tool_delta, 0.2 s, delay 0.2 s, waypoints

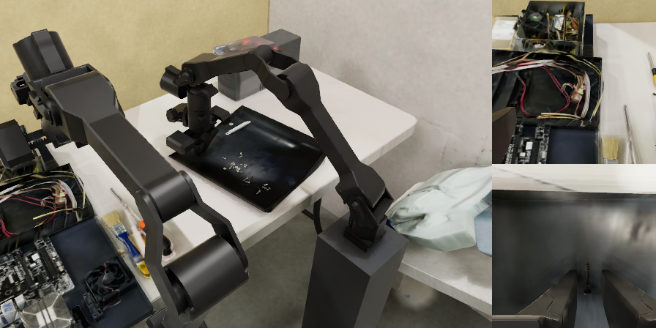R -116 703 890, -5 100 4, 61 -1 79, 14. L -311 421 574, -50 63 60, 77 1 64, 86. Camera 718, 0 64 77, 100 -1 0

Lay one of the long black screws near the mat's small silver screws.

R500500491501500499495 L500500500
